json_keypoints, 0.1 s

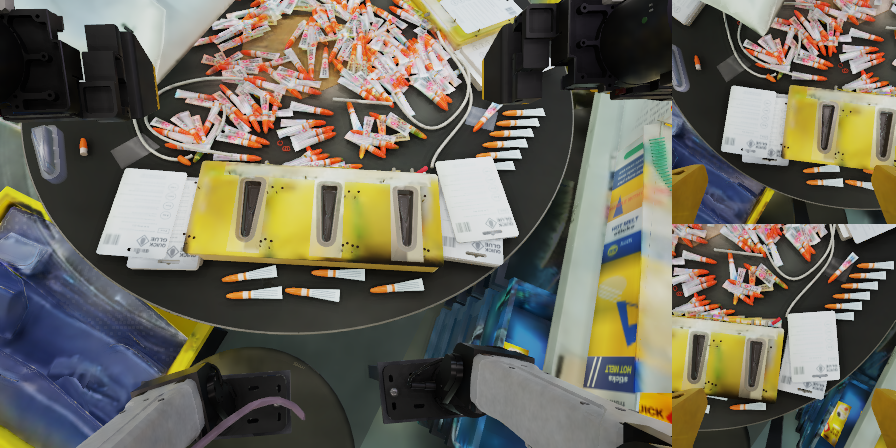R 278 -215 326, 47 0 -89, 0 -100 0, 94. L 274 213 333, 49 0 -87, 0 -100 0, 94. Camera 49 15 568, 37 -6 -93, -7 -100 3
{"right": {"points": [222.3, -215.7, 432.3, 278.2, -158.4, 326.3, 278.1, -272.4, 325.9]}, "left": {"points": [216.0, 213.0, 437.5, 274.7, 156.5, 332.5, 274.2, 270.5, 332.8]}}

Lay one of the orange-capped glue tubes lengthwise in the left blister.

{"right": {"points": [216.9, -211.8, 422.9, 269.5, -156.7, 315.3, 275.5, -265.3, 317.7]}, "left": {"points": [211.6, 210.5, 428.5, 266.8, 155.8, 322.0, 272.4, 264.8, 324.9]}}
